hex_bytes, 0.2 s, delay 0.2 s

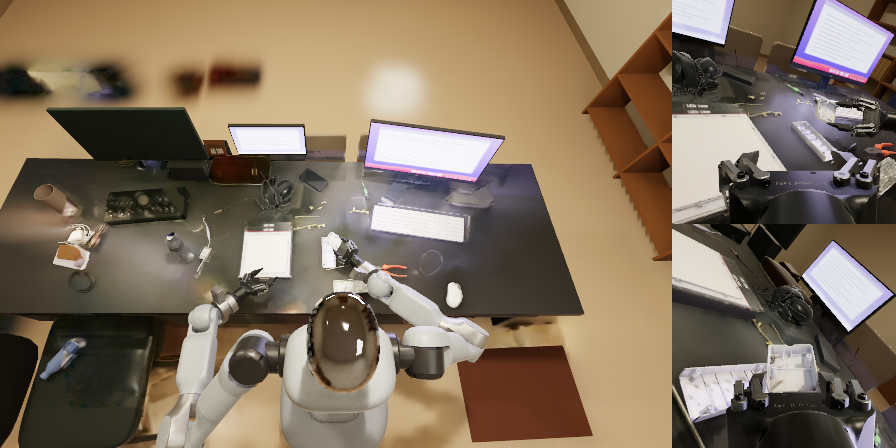R 29 1324 590, -55 35 76, 45 -64 62, 60. L -243 1282 438, 63 33 70, 77 -37 -52, 87. Camera 1413, 2 89 46, 100 -2 0

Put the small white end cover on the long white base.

8DB7BC8048228E06558CA81582A8B96F580E77F269
